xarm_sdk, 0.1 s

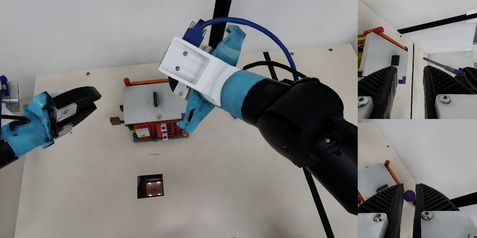R 384 -57 327, 73 40 -56, 68 -55 49, 14. L 368 116 270, 60 -72 -34, 2 -42 91, 29. Camera 119 -21 686, 41 -5 -91, -13 -99 0
right.set_servo_cartesian([383.7, -57.0, 326.9, 138.8, -42.5, 81.3])
right.set_gripper_position(119)
left.set_servo_cartesian([367.5, 116.1, 270.4, 110.8, -13.9, 34.8])
left.set_gripper_position(253)

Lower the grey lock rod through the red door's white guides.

right.set_servo_cartesian([354.5, -57.0, 331.0, 154.4, -46.3, 67.8])
right.set_gripper_position(0)
left.set_servo_cartesian([367.8, 116.2, 270.2, 110.8, -13.9, 34.8])
left.set_gripper_position(265)
